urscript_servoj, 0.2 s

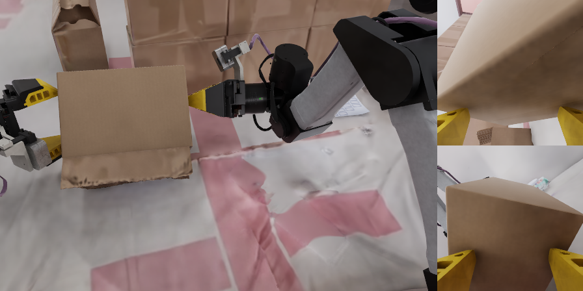R joints 24 134 69 71 -74 41, 376 29 121, -14 99 3, 81 13 -57, 67. L joints 19 100 21 66 73 93, 325 253 119, 58 -81 -6, -17 -4 -99, 81. Camera -150 0 495, 74 -3 -68, -1 -100 3
servoj([0.4142, 2.3380, 1.2079, 1.2375, -1.2918, 0.7152]) # right
rq_move(74) # right
servoj([0.3247, 1.7430, 0.3605, 1.1541, 1.2710, 1.6273]) # left
rq_move(37) # left

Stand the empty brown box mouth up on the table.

servoj([0.4806, 2.2799, 1.2426, 1.1750, -1.2995, 0.7421]) # right
rq_move(75) # right
servoj([0.2731, 1.6095, 0.4242, 0.9853, 1.3849, 1.6156]) # left
rq_move(39) # left
